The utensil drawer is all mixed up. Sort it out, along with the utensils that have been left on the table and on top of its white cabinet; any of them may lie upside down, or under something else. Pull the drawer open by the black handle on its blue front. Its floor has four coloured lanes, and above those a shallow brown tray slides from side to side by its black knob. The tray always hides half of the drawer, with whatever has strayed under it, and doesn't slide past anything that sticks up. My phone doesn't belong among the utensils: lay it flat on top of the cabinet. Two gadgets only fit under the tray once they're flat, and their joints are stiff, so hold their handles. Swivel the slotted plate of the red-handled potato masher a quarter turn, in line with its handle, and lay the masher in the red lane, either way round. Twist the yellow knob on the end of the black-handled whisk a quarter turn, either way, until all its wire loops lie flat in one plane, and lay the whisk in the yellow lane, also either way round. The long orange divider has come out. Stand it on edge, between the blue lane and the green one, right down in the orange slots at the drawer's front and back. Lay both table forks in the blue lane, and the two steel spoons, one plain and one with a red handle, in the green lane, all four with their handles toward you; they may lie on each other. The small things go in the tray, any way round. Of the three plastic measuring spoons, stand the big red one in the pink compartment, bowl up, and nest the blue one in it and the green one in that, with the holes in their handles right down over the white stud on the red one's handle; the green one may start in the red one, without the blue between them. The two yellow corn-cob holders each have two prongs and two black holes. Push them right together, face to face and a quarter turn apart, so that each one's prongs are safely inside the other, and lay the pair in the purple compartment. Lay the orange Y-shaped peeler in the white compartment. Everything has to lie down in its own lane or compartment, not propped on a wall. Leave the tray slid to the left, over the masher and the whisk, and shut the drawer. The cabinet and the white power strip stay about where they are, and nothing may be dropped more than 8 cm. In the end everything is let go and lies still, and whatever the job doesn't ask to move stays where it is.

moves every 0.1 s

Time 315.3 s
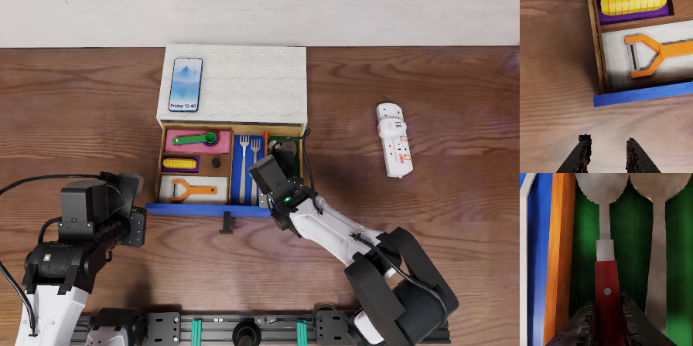C572 R512712314497587549600500506015 L438682289509587548598499482021

R500494502502500501514 L512504494501498501479
R499489503504500501513 L525507489501497501479
R497482506505500503510 L534513485502494501495
R495475509507500504500 L534518485503490501500
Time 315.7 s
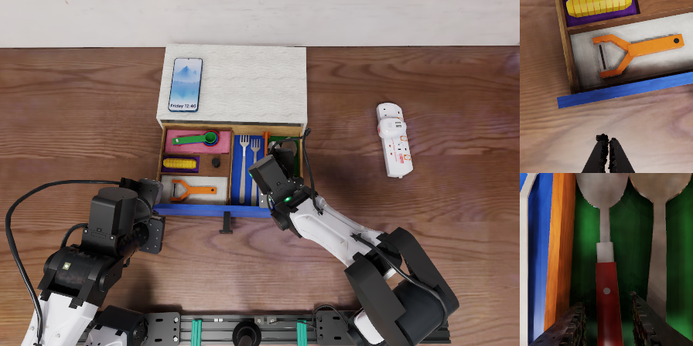C572 R512712314496587550600501506026 L449684286511586550597500477000

R492458513510500506500 L533520485503486501500
R491445515511500507500 L532520486505484501500
R496440509508501504500 L534520487506483502500
R503441502504502502500 L536522487507482502500
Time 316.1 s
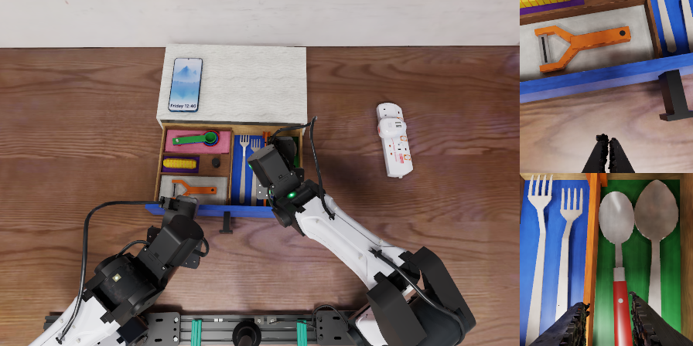C572 R510698317493584554600504506026 L465689281510584553598501480000

R514449498502509502500 L534525487508482502500
R523454499502516503500 L532525488510482502500
R537465499500527505500 L521526492510484501500
R548473499499535505500 L513527495509487500500
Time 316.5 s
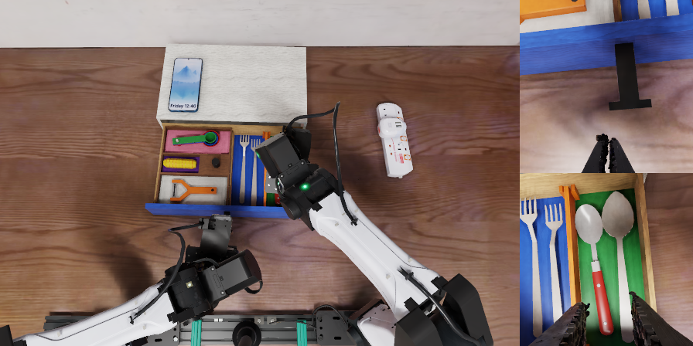C572 R516687315500586551600504493026 L477698276501583556599507488000

R554482491496537503500 L507523501508490497500
R554486484494536500500 L502525502507493497500
R541488484496527499500 L499519502505495498500
R527488489499519500500 L498514501504497500500
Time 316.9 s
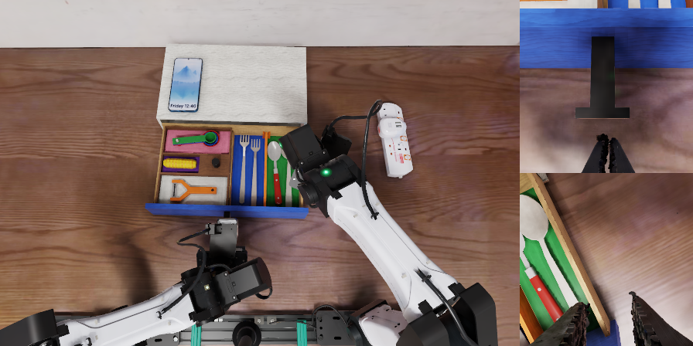C572 R534685309519592536590498457026 L483705277503579562600499497000

R514489495502511500500 L496508500503498501500
R508489499503506500500 L494506499503499502500
R504490501504504500500 L492505498502500503500
R504491501503502500500 L492504498502500503500
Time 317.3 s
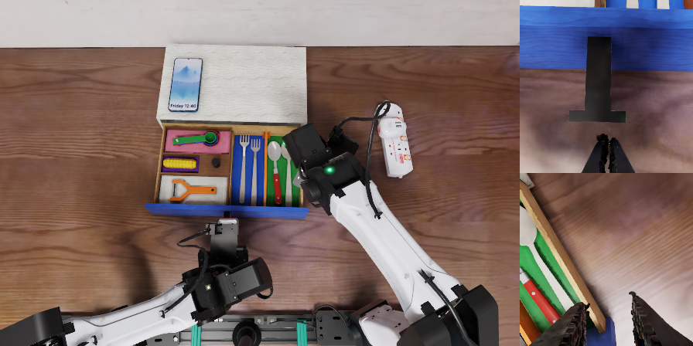C572 R536684308520592534587499451026 L483706277503578562600498498000

R504492500503502499500 L493504498502500503500
R504492500503501499500 L493504498502500503500
R504493501503501499500 L495502499
R502495500 L497501499
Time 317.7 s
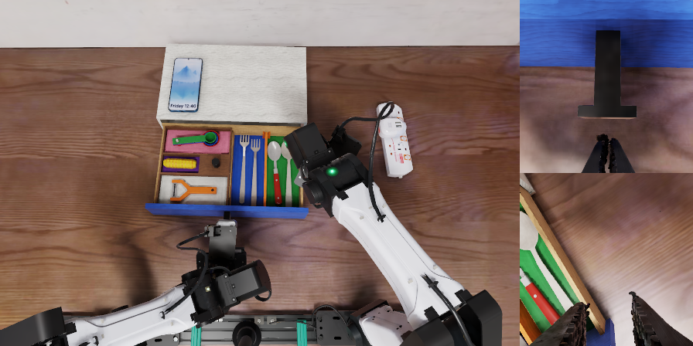C572 R537683308521591536587499450026 L482707277502577563600500497000

R502499500
hold
hold
hold
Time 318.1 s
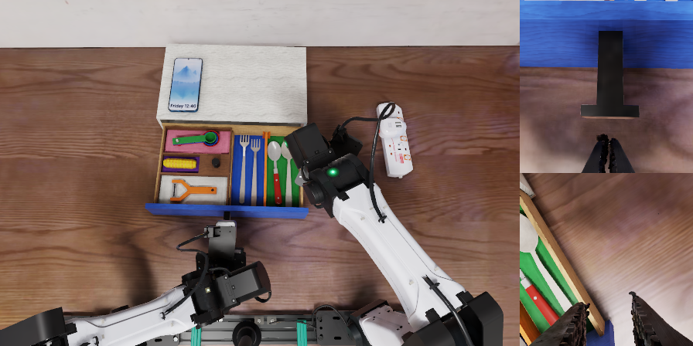C572 R537682308522591536586499450026 L481707277501577564600500498000

hold
L497501505500499501500
L495501511499497501500
L495501518499497501500
L496501523499497501500
L499500529
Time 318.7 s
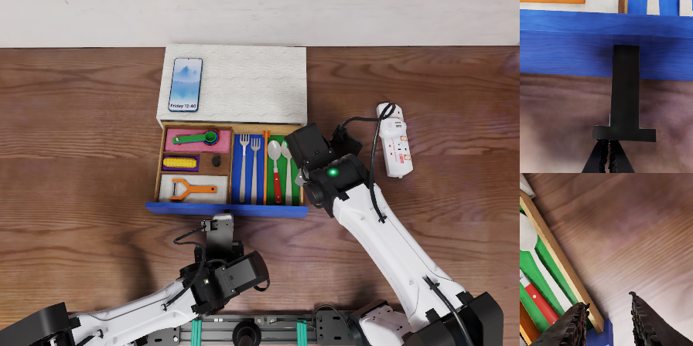C572 R537682308522591536586499450026 L480708281499577563600500502000

L500498535499499501500
L502495544
L507491550502502501500
L510488555503503500500
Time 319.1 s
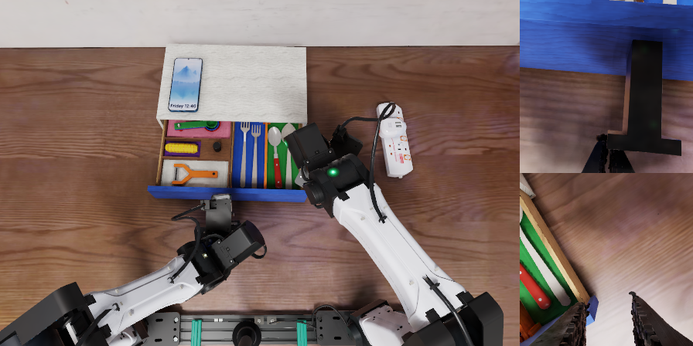C572 R537682308522591536586499450026 L479710292496579562600501505000

L511487557503504500500
L512487558503505499500
L513486559503505499500
L513486558503506498500
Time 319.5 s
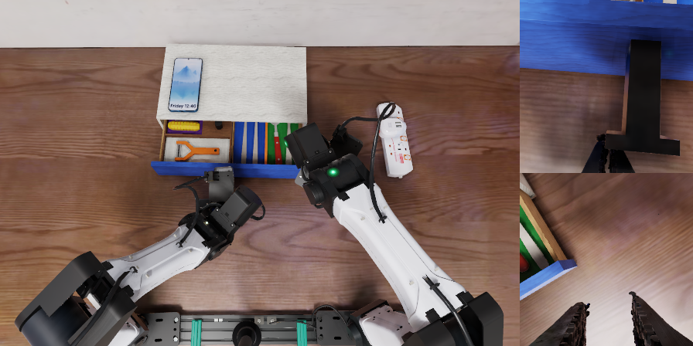C572 R537682309522591537586500450026 L479710308496579562600502505000

L514485559504506498500
L514485555504506498500
L514485552503506497500
L513485545503506497500
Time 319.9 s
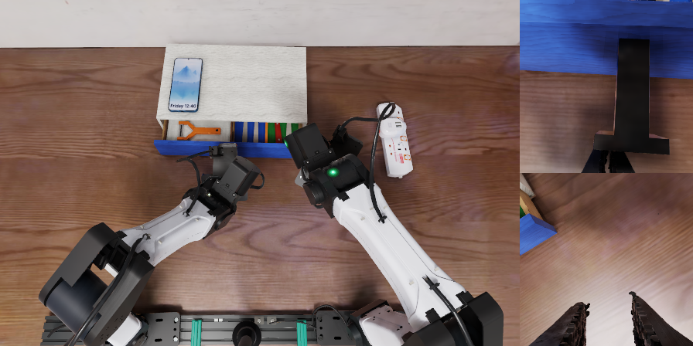C572 R537682308522591536586499450026 L481710320496579562600502503000

L512484541503505497500
L511484536504505497500
L509484533504504497500
L508485529504504497500
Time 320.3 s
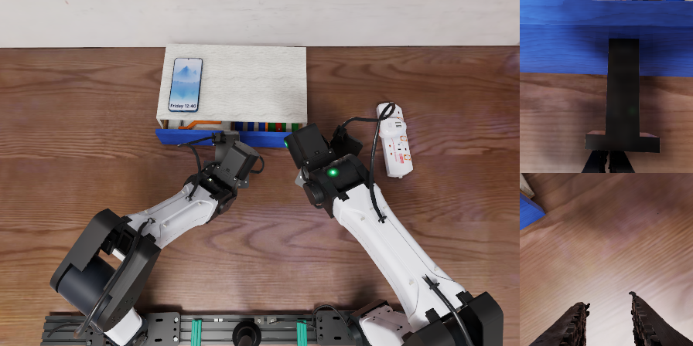C572 R537683308522591536586499450026 L482710328498579562600503500000

L508485528503503497500
L508485524503503497500
L508485521503503497500
L507486518504503496500
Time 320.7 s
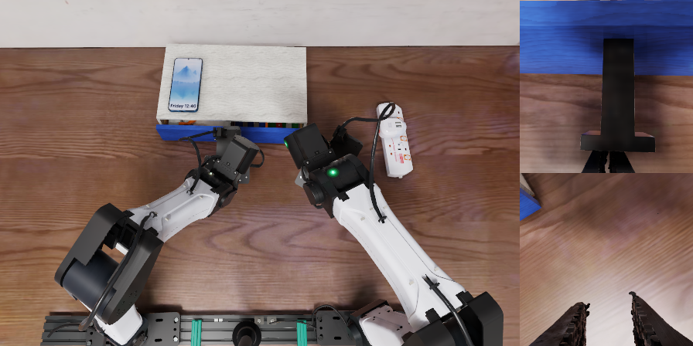C572 R537683308522591536586499450026 L482710330499579561600503499000

L507486518504502496500
L506486517504502496500
L506486517504501497500
L505486515504501497500
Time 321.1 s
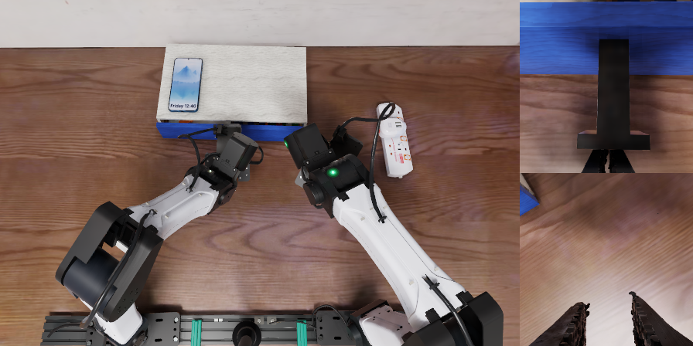C572 R537683308522591536586499450026 L483710332501579562600501497000

L504487512504501498500
L501492507
L501493506
L500493506
